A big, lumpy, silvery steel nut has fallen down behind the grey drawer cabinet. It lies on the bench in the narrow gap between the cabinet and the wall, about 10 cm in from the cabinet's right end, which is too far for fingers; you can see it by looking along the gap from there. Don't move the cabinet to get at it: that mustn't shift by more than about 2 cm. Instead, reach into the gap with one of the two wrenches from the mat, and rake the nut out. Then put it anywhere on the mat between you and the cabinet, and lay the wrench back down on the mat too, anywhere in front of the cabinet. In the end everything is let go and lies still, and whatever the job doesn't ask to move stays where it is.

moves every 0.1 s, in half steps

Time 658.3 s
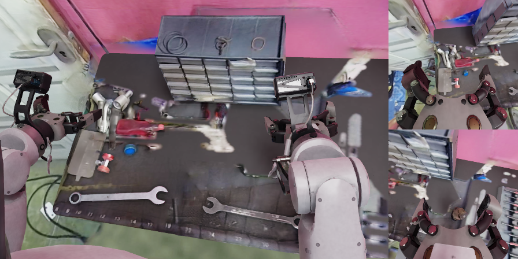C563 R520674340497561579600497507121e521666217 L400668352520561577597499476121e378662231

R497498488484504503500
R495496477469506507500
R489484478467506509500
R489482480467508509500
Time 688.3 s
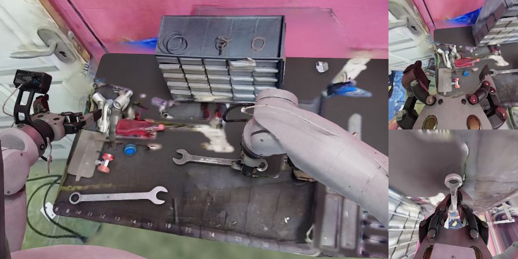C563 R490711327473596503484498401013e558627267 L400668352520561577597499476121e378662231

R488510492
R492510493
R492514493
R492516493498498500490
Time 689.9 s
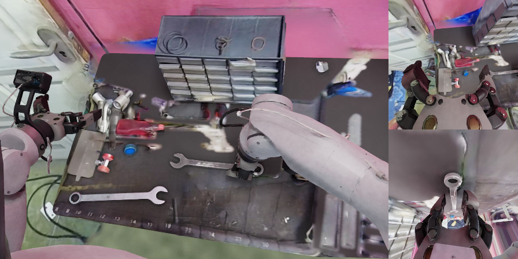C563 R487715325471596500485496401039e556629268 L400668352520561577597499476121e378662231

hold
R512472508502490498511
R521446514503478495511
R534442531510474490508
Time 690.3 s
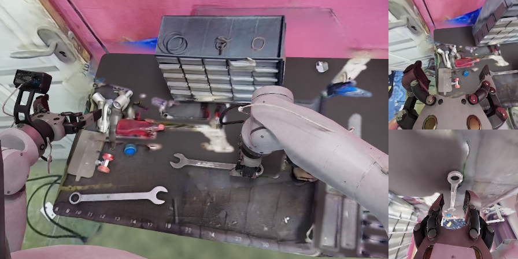C563 R490710326474597498495497400049e557626269 L400668352520561577597499476121e378662231

R540456540513474485500
R548474543514472480500
R551484544514472479500
R548488543514472479500
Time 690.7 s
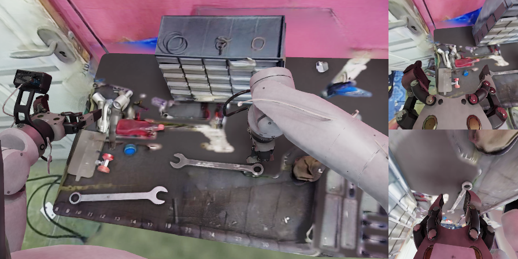C563 R500706334488599503516505401050e557622272 L400668352520561577597499476121e378662231

R548488543516470480500e500464518
R548488543516470480500e504460518
R557486543515472476500
R555488543516472478500
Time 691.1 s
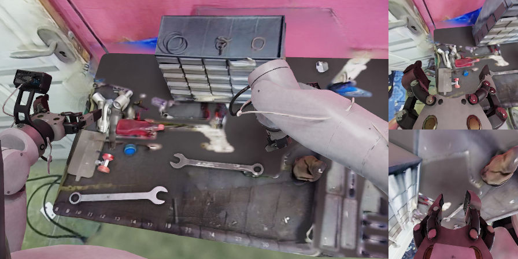C563 R510704342501599513538511408050e557616274 L400668352520561577597499476121e378662231

R550490540516472478500
R557486543515472476500
R553486544516470478500e501456512
R553486544516470478500
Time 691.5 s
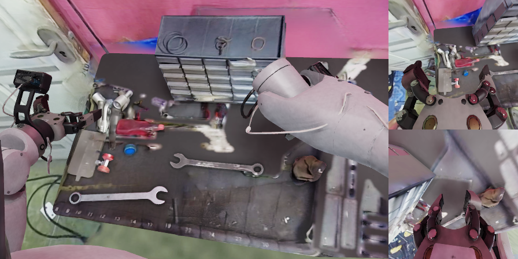C563 R520703350512596525559513420050e558608276 L400668352520561577597499476121e378662231

R552486542516472478500
R552488542516472478500
R554488541514472479500e494454511
R556488541514472479505e493452514
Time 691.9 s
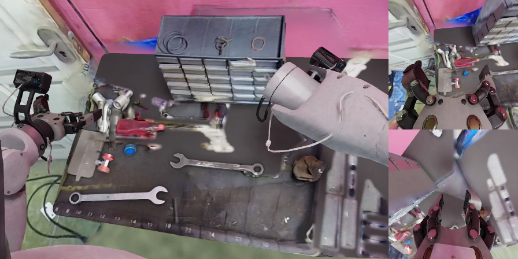C563 R531701357520591538575511435050e558602277 L400668352520561577597499476121e378662231

R555482545515470476505
R551486544515470476500
R550490542516470478500
R542496550518472480500
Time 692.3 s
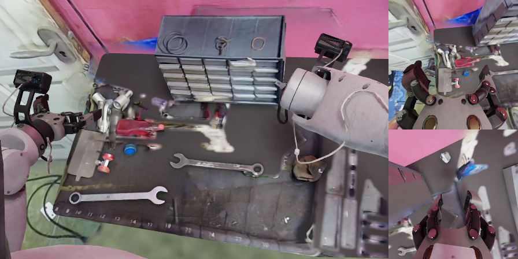C563 R541699366524582552589504454054e557598279 L400668352520561577597499476121e378662231

R535502558518474482500
R521514565519474485500
R511522561518476488500
R504520546514482491500
